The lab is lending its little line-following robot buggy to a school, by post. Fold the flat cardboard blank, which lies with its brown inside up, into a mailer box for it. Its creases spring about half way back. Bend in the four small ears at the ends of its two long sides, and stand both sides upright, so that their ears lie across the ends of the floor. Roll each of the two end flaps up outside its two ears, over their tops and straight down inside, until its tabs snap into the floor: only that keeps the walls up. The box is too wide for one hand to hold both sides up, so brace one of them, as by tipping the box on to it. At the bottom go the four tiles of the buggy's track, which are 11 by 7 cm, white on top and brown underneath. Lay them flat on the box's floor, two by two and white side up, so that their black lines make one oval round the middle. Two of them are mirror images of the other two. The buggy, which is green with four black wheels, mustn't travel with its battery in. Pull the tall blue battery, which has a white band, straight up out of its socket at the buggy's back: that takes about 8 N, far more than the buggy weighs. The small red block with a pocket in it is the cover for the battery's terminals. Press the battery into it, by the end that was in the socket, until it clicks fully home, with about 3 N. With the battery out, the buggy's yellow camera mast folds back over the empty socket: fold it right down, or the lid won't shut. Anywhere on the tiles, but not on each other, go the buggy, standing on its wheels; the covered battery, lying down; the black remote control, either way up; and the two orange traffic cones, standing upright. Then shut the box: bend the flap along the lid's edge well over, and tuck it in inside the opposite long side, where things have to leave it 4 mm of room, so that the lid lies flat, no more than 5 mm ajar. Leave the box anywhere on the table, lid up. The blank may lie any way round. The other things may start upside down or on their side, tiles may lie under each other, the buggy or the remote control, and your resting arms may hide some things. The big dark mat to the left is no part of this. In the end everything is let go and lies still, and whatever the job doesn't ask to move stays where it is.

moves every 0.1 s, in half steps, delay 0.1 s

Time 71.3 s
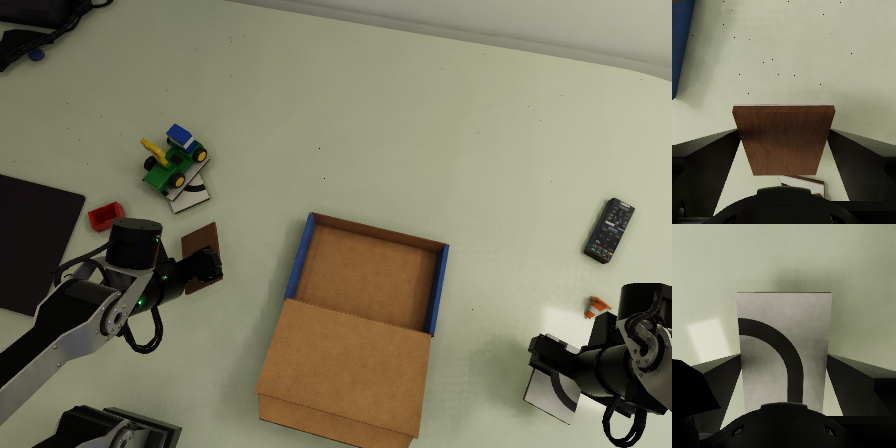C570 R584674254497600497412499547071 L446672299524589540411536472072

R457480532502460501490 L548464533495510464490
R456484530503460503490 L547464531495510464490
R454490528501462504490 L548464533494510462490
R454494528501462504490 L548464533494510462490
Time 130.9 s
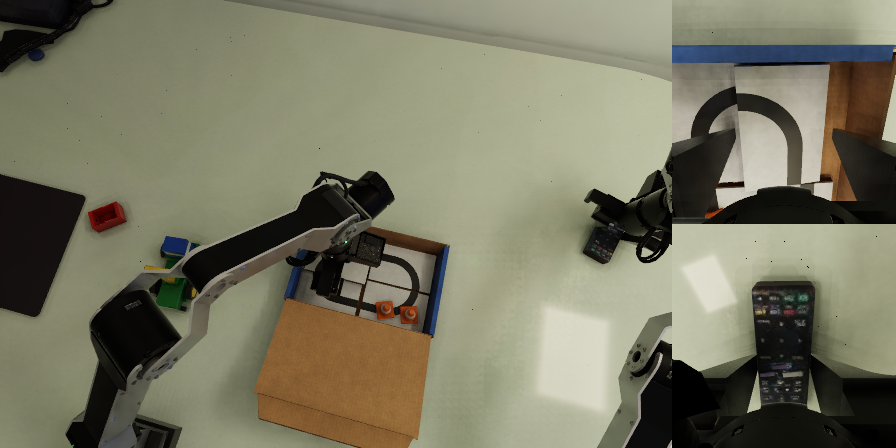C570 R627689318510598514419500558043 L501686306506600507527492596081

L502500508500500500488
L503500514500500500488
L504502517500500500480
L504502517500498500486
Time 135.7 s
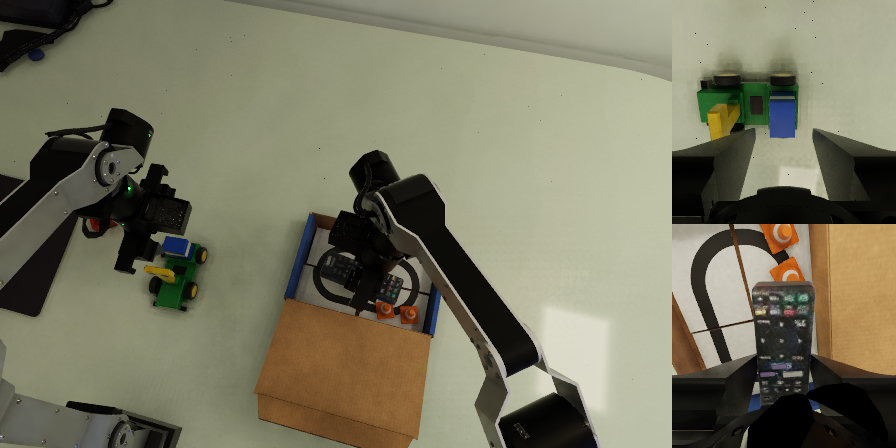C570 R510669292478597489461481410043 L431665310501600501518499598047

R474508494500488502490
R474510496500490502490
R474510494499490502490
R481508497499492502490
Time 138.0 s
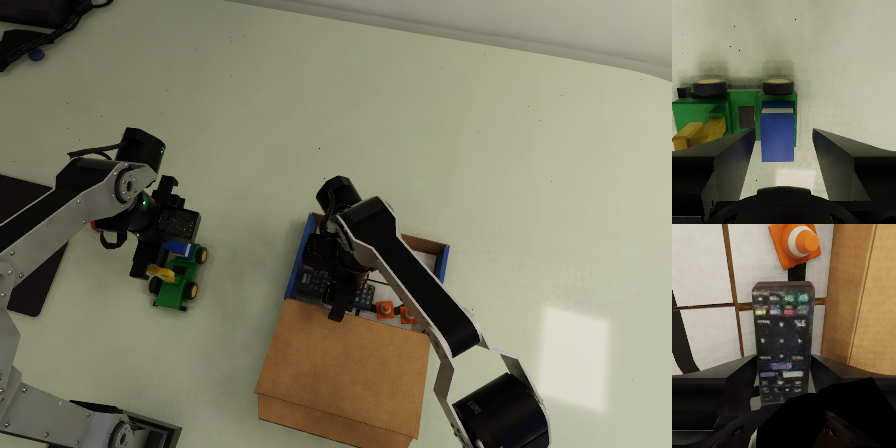C570 R500685291478596486473480406043 L431677310501600502518498598047

R500502498500500500514 L499510496496500501463
R500502498500500500512 L500510498496500501463
R500502498500500500509 L500510498496500501476
L497510497496500501484
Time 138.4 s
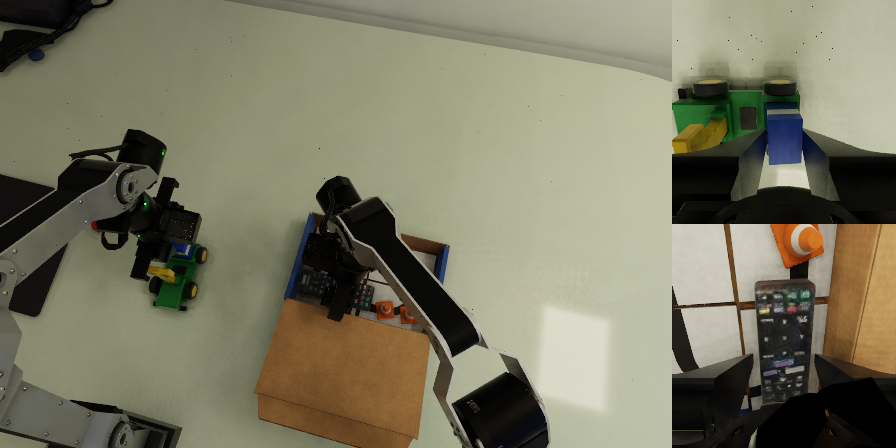C570 R500685291478596486473480406053 L431677310501600502518498598027

L500508498498500500484
L500508498498500500484
L500508498
L498508499
R509472504 L500508498
R518442508 L500508498
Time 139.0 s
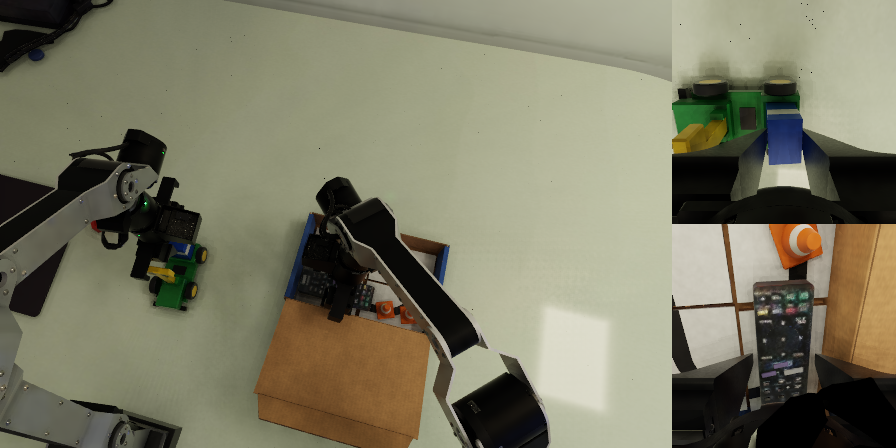C570 R500685291478596485473480406054 L431677310501600502518498598027

R515446509 L500508498
R527458510509516504494 L503480497498498500490
R543470499513530503494 L507452496498494500490
R557478489513536501490 L526434497498482500490
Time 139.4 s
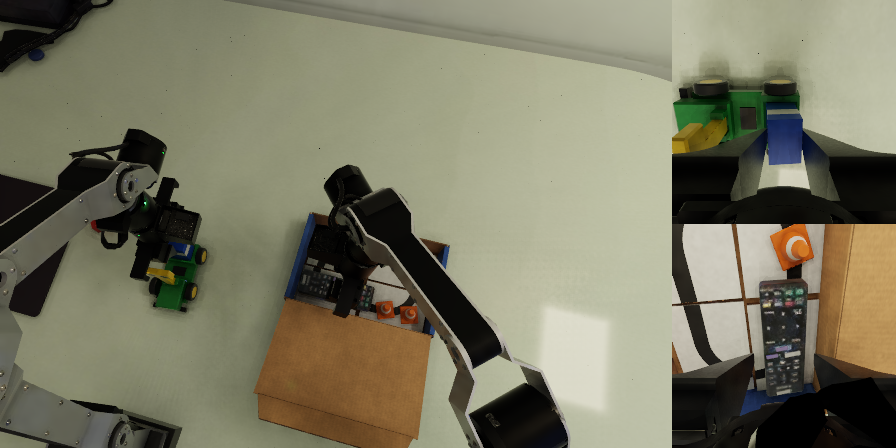C570 R504676292476597490468483407050 L431676309501600499517501599027

R557482488513534501493 L545426505504472499490
R540494488509524502500 L539442508508480498490
R542498487509524502492 L546450503506480499490
R549496490513530501493 L557452498504472499490
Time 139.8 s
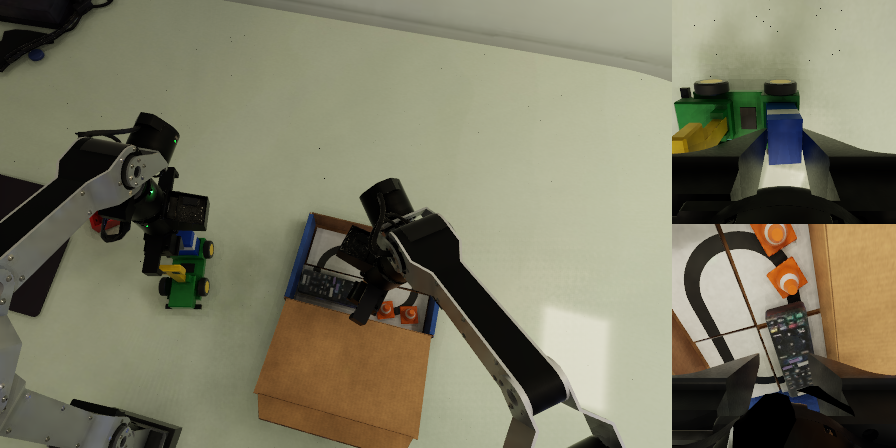C570 R512673291473596504450490414041 L437667309500600499500501600027

R543498489508524500500 L551458499504482499490
R540496488508522500493 L556468500504482499490
R547496490513530501493 L565474496502472500490
R541496490508524500500 L557480498502482500490
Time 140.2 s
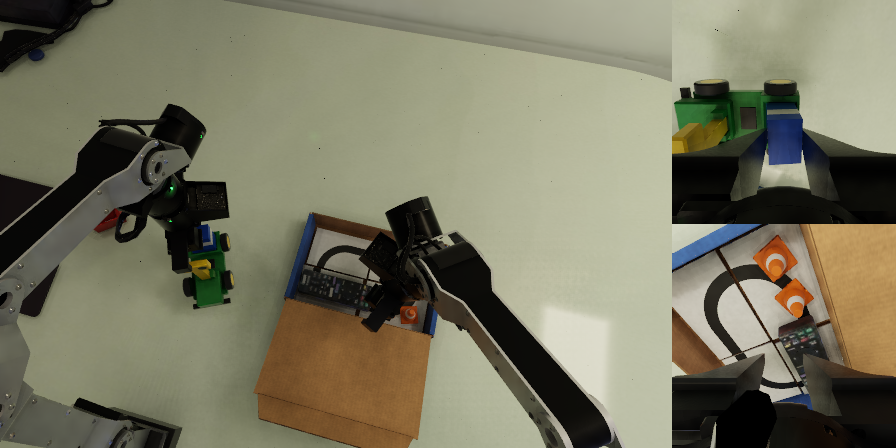C570 R519672289473595516435495424032 L447661308500600500481500598027

R543494489509524502492 L559490497500482500490
R547496490513530503493 L566496493500470500490
R541498490510524499500 L557496496500480498490
R540496488508522500493 L559496495500482498490
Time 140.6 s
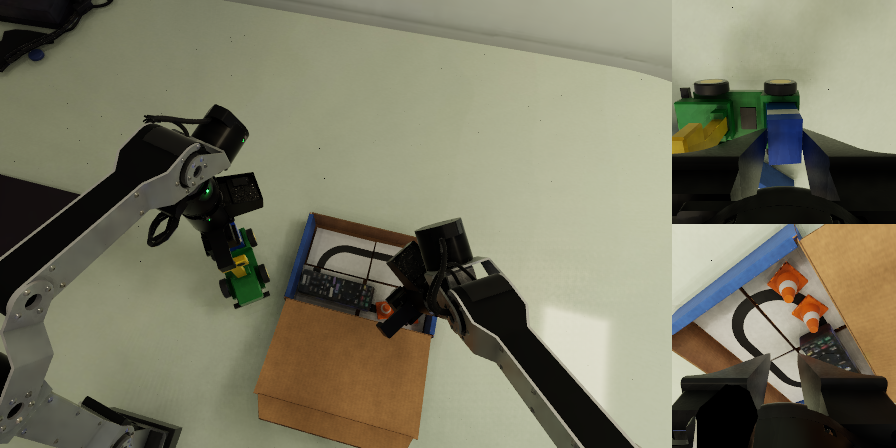C570 R527671288476593529422499437023 L458660308500600501464499593027

R547496490511528501493 L567496495500472500490
R541496490511524501495 L559496495500482500490
R541496490511524501492 L561496495500482500490
R547496490513530501493 L565496496500470500490
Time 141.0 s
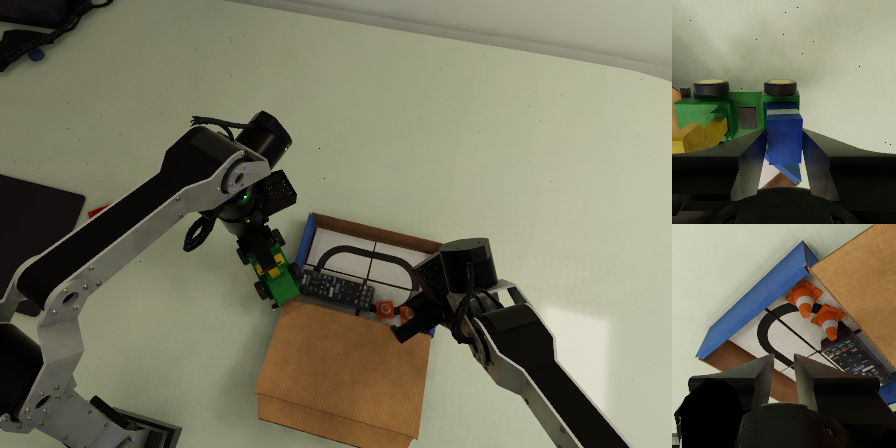C570 R534670286480590539413502450015 L469660307500600501449499586027

R541496490509524502500 L559496497502480500490
R538496488509524502500 L562498492500482500490
R547494490513530501500 L566496493500472500490
R539496492511524501500 L557496498500480498490
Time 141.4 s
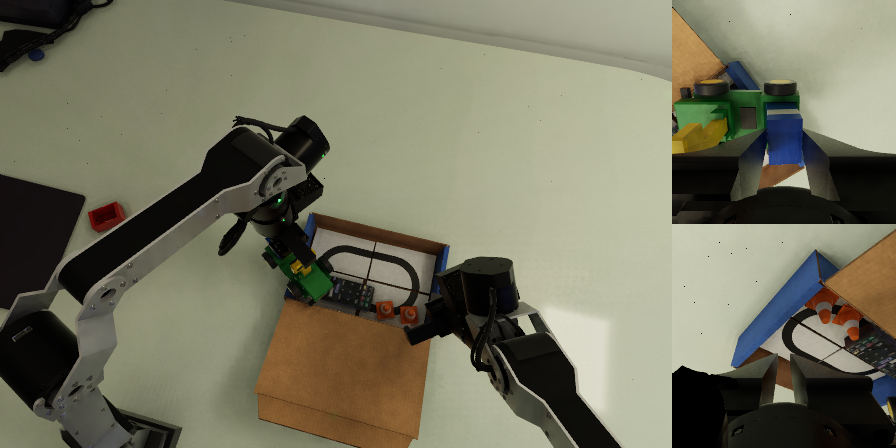C570 R542668285487586549406504467010 L480660306499600502433498575027

R539498490509524502489 L561496497500480498490
R547496490511530501489 L568496493500472498490
R539494490511524501500 L559496495501480498490
R539494490511524501500 L562496492500482500490
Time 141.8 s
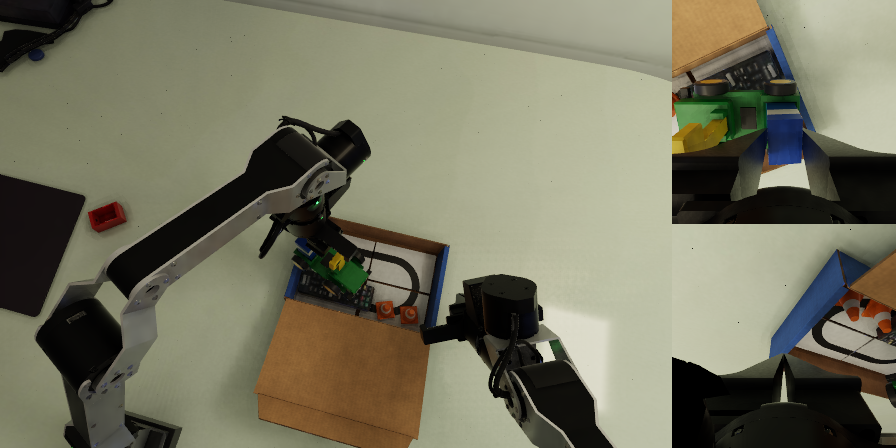C570 R549667284495582557401504484000 L492660305500600502421499562027

R547494490513530501500 L568494493498472500490
R539496490509524502500 L560496499501478498490
R536498489509522502500 L561496497501482498490
R539496492511524501500 L554496494500478500490
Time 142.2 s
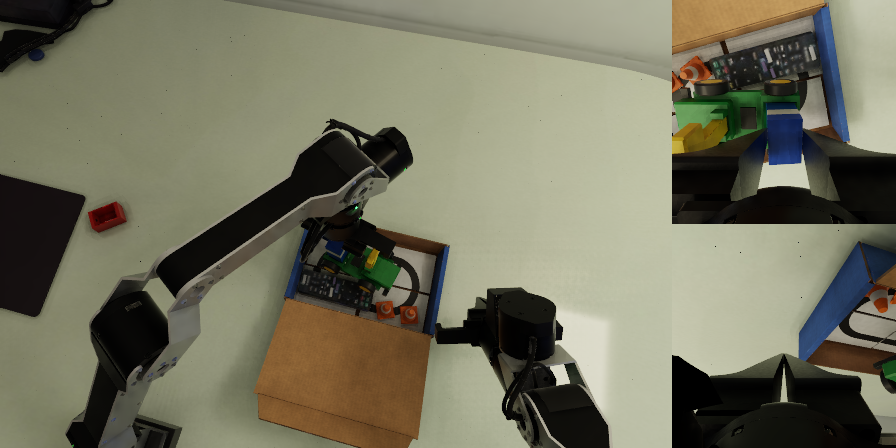C570 R556666282503578563400503501000 L502660304499600501412498548027

R537496492511522501500 L557494498501480498490
R523498494504514501500 L540496496501488498490
R521498495504512499500 L531502498500490498490
R523496494504514501500 L524504498500490500490
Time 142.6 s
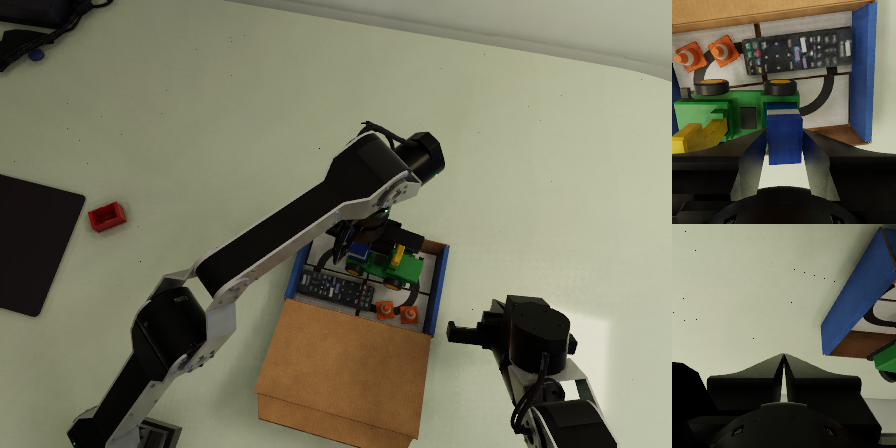C570 R561665281510574566401502513000 L511660304499600502407498537027

R521498495504514501500 L526504497501492498490
R517498496504512501500 L524504496501492498490
R516498498504510499500 L518502497500492498490
R516498498504508499500 L516500500500494498490
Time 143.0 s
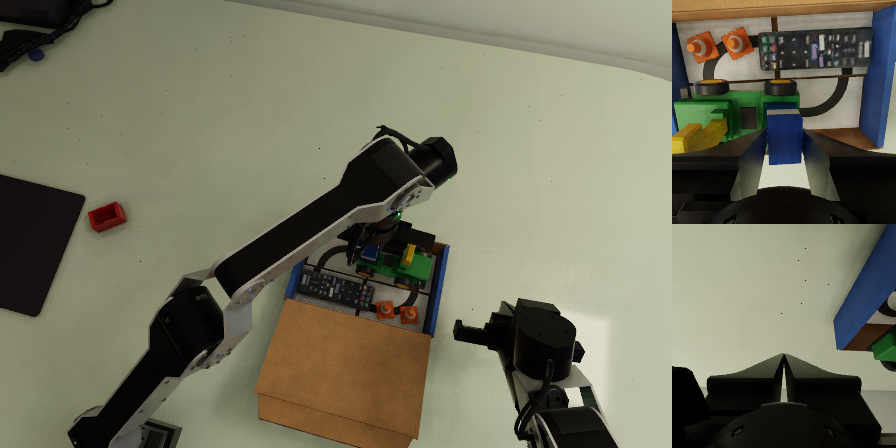C570 R564665280515572567402501521000 L514662304499600502405498531027

R515498496504508501500 L516500498500494498490
R515498496502510501500 L520500497500494498490
R514500497502508500500 L515498494
R508500498 L510496498
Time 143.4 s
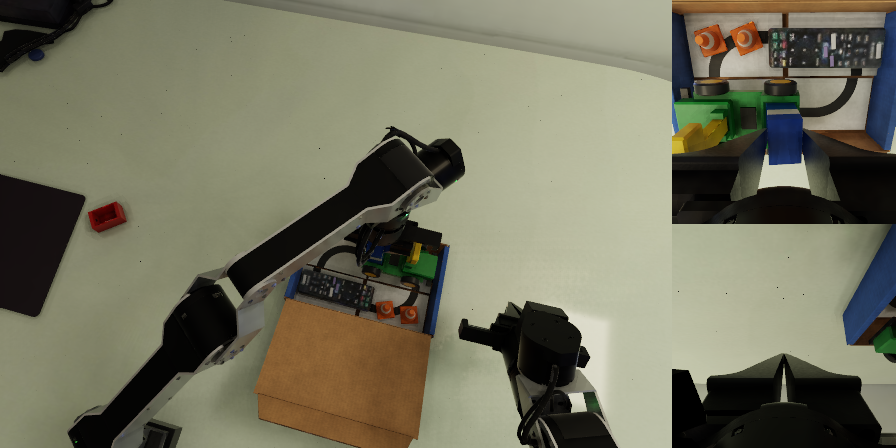C570 R566664280518571568403500525000 L517663304498600501404498527027

R506500499 L503494497
R504500501 L503492497
L503490497
L503490497
L502492500
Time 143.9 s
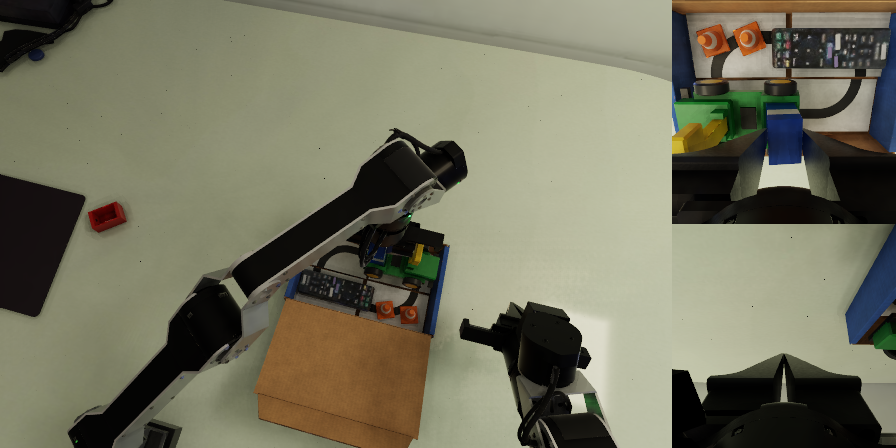C570 R567664280519570569404500526000 L517664304498600501404498527027

L502494500
L500496500
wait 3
L500522498
L497546497502498500490
L495558495
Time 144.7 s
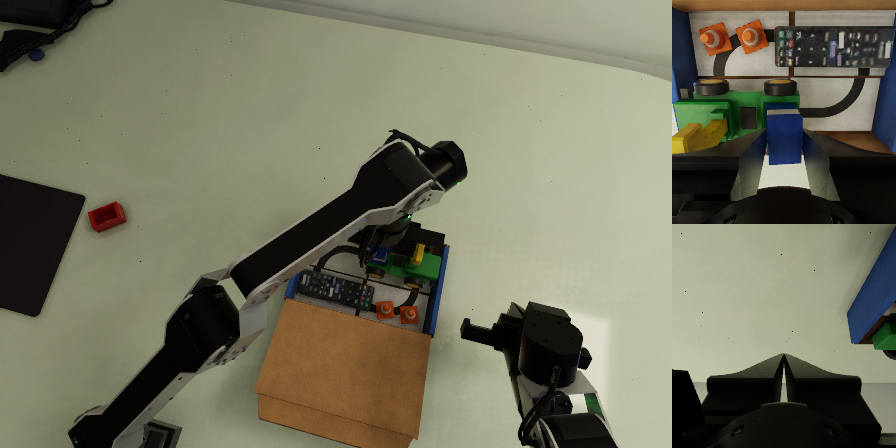C570 R567664280519570569404500527000 L518666304500600502404500527027

L492558494
L496540499
L498526500
L499516502
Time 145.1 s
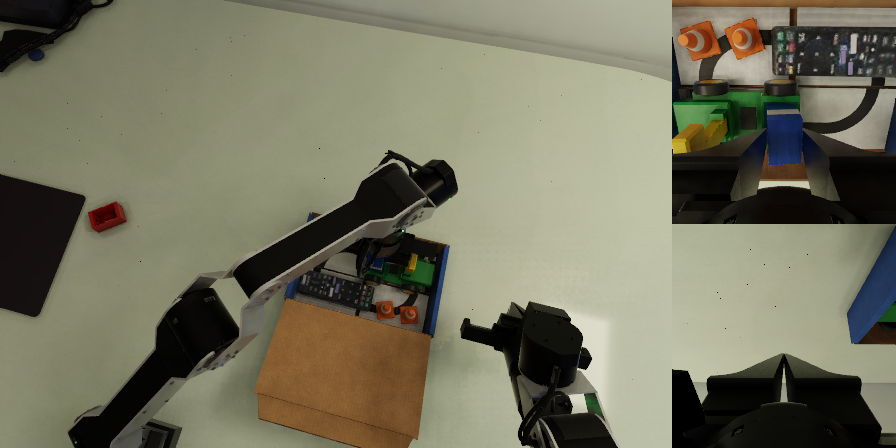C570 R567664280519570569404500527000 L517674303500600501403499526027

L499514502
L499514502500500502514
L499514502500500502511
L498514500499500502509
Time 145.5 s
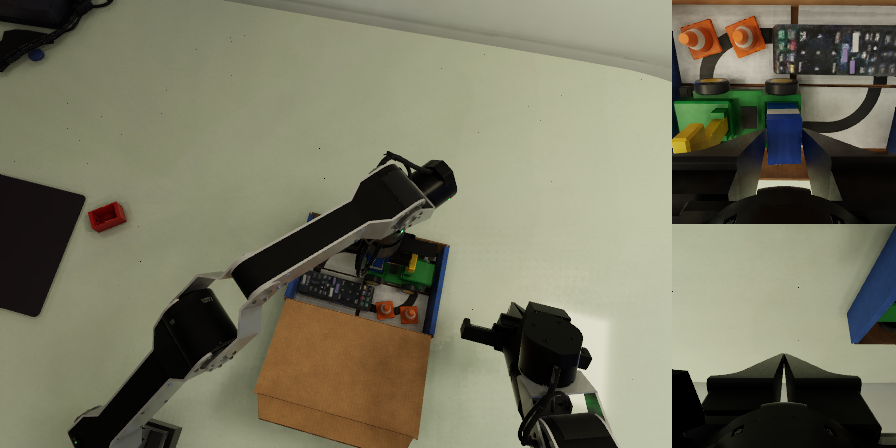C570 R567664280519570569404500527000 L518675303501600502403500526033

L498508499
L496508499
L498508500
L498504500
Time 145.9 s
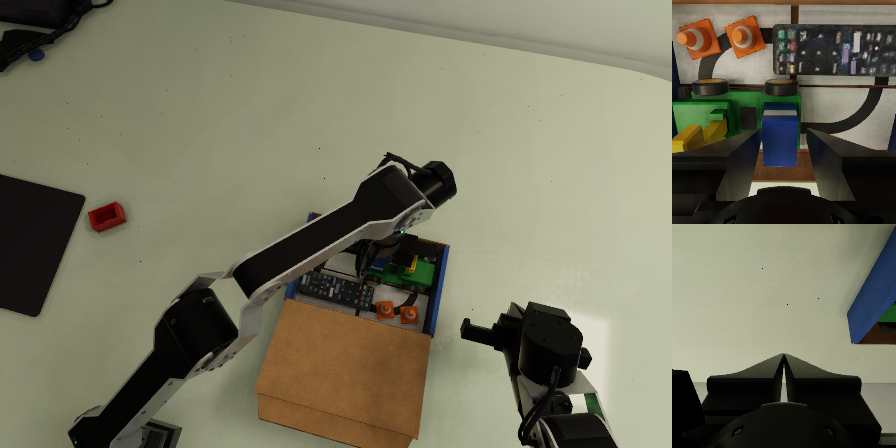C570 R567664280519570568404500527000 L518675303500600502403500526037

hold
L498478500501502498500
L498456500503506495500
L499456502509516485500
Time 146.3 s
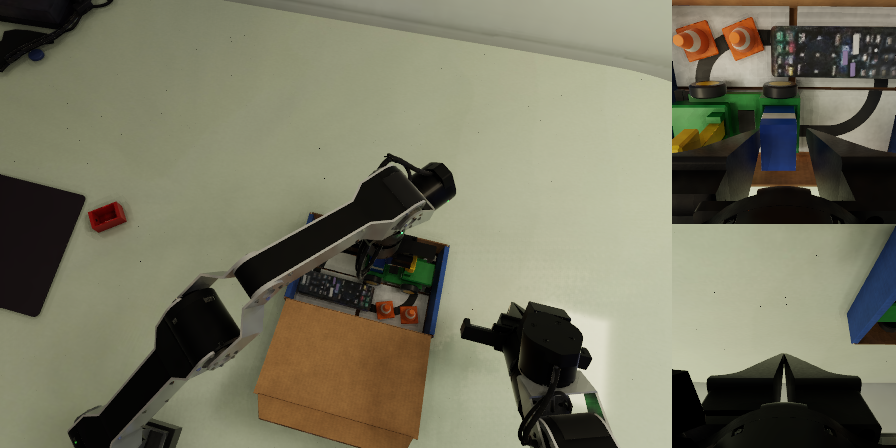C570 R567664280519570568404500527000 L517676303499600501404499527037

L503460505514526476500
L496472501516528473506
L486482502514528474506
L484484502514528474506
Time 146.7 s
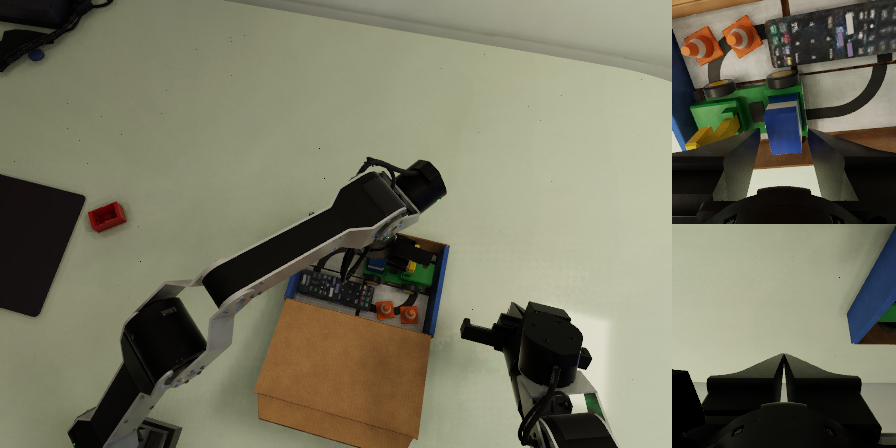C570 R567664280519570568404500527000 L518671303514599508411509544041

L483484504514526474500
L485486504516526473500
L485486504516528473500
L484486502514528476506
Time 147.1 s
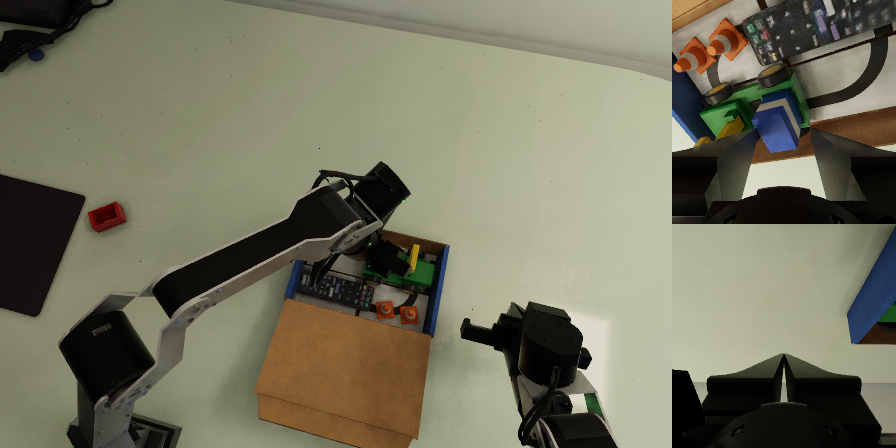C570 R567664280519570568404500527000 L517671304533594512424519563045

L485486504514526476506
L487486505516526473506
L487488505516528473500
L485490504514528474500
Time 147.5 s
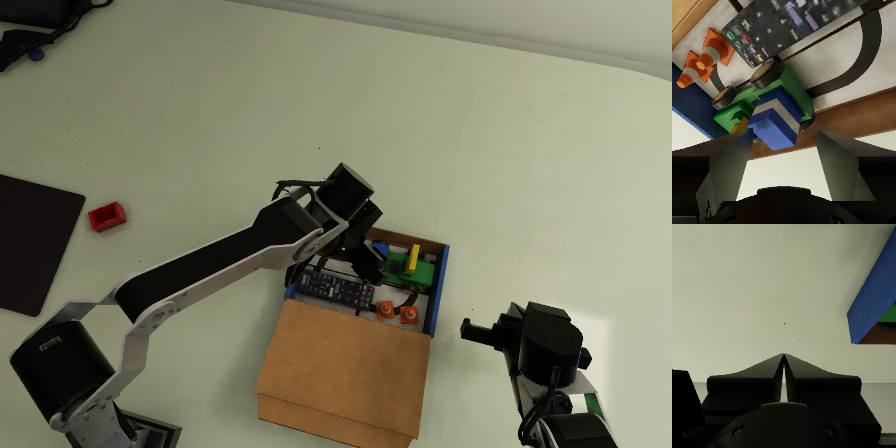C570 R567664280519570568404500527000 L515670304551585512443523579051

L485490506514526474500
L485490506514526476505
L487490505516526475505
R470506506 L487490505515524478506
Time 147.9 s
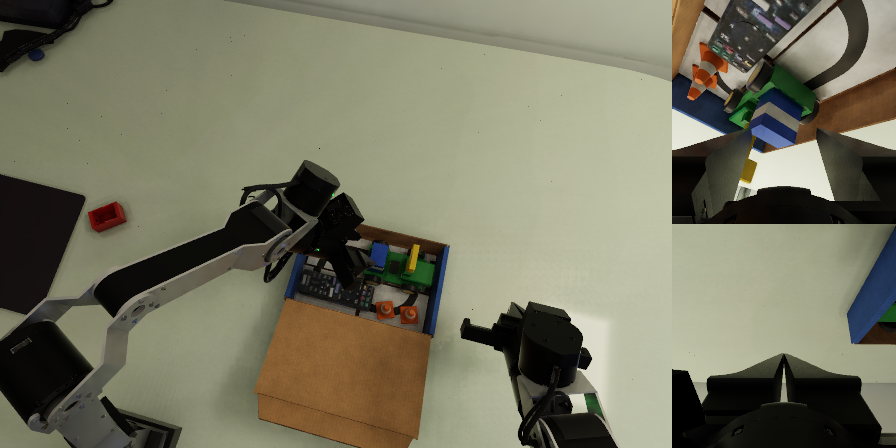C570 R567664280519570569404500527000 L513670304566575506465524590055

R443510512 L487492505512520481500
R428514516 L491492506510518483500
R428510518 L493496506510518483500
R426512519 L493498506510518481500
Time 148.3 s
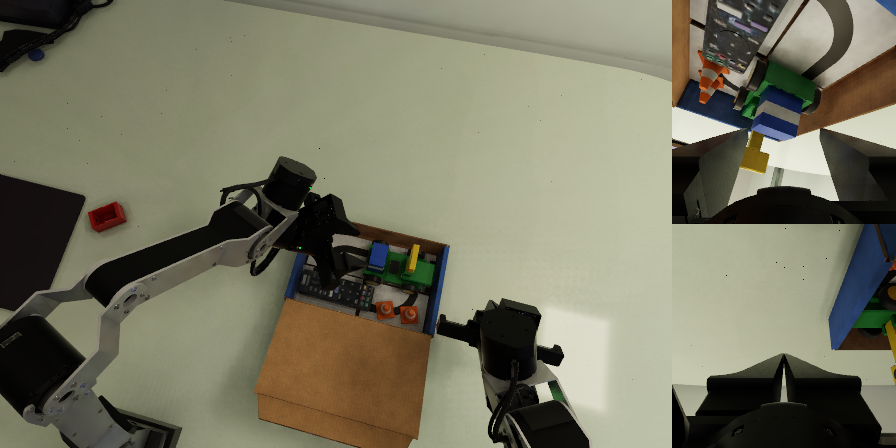C570 R558666281520570568404500529000 L512669305576565501482520596059

R430512518 L491506504508516483500
R430512518 L489508505509518485500
R426512519 L490508502509520485500
R428512518 L493508506509516485500
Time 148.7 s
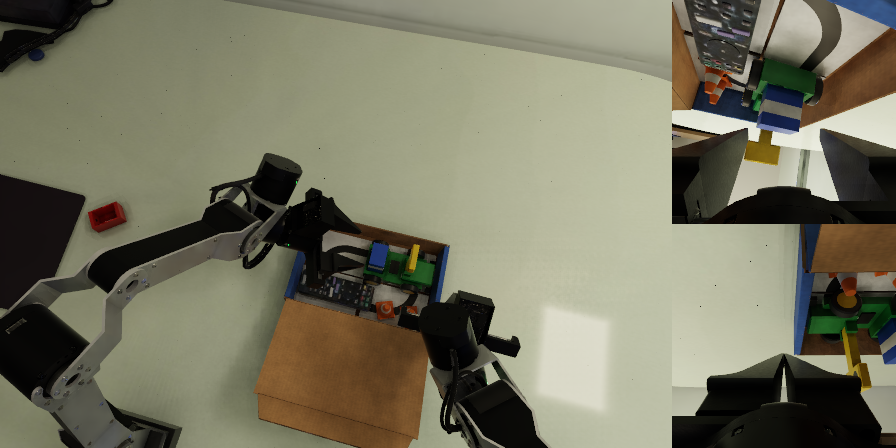C570 R545669285520570569404499528000 L511669304583555493498515599059

R430514518 L493508506509516485500
R432514517 L495506503508518483500
R436512516 L495506505507516486500
R456508513 L496506507506510490500
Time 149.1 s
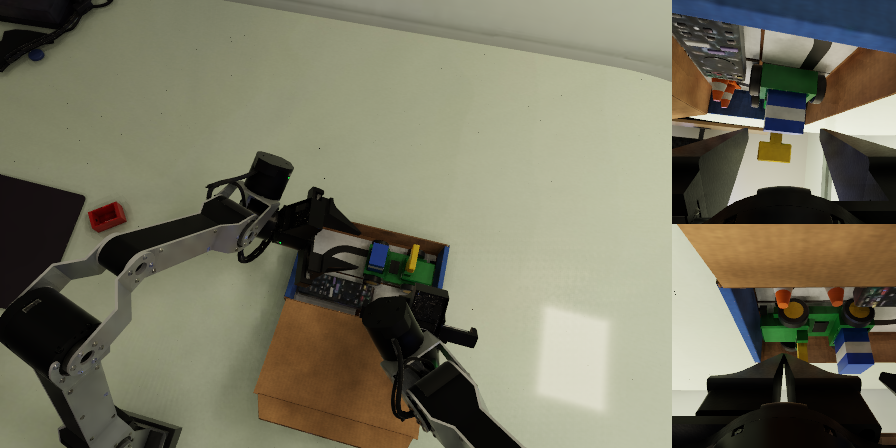C570 R532671288520570568404500528000 L510670304587547485512509599059

R471512518 L497504505504508493500
R482518519 L497502503504510493500
R484518519 L497502505504508493500
R486514516 L497502505502506493500
